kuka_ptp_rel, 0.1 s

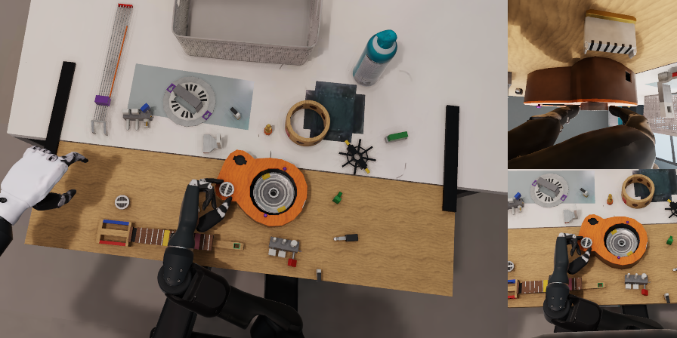R joints -40 14 57 18 -142 -6 72, 438 49 60, 50 -70 -51, 81 58 -2, 36, tips -17 92 168, -16 150 178, -33 104 137, -39 104 115, -53 104 115. L joints -17 61 -1 -20 19 7 -38, 406 333 175, 5 -52 -85, 91 -33 26, 60, tips 41 96 150, 42 176 145, 50 116 106, 63 116 91, 86 113 82. Camera 297 -33 1038, 20 3 -98, 14 -99 0

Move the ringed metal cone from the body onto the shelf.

R: PTP_REL {A1 -0.26, A2 -2.35, A3 -0.39, A4 -5.61, A5 2.68, A6 -3.72, A7 -0.55}
R: GRIP(41.7)
